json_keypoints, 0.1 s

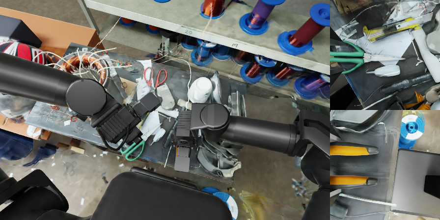R 283 -36 31, -10 -9 -99, -14 99 -8, 68. L 250 151 136, 4 -3 -100, -51 -86 0, 33. Camera 165 11 751, 32 9 -94, 27 -96 0
{"right": {"points": [294.7, -25.4, 150.2, 288.9, -79.6, 34.6, 276.8, 7.2, 27.9]}, "left": {"points": [245.2, 154.1, 255.4, 236.7, 128.0, 135.6, 264.1, 173.8, 135.5]}}

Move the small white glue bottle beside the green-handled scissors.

{"right": {"points": [296.9, -25.0, 142.2, 287.9, -59.0, 25.1, 281.4, -12.6, 21.5]}, "left": {"points": [245.3, 154.2, 255.2, 237.0, 128.0, 135.4, 264.3, 173.8, 135.4]}}
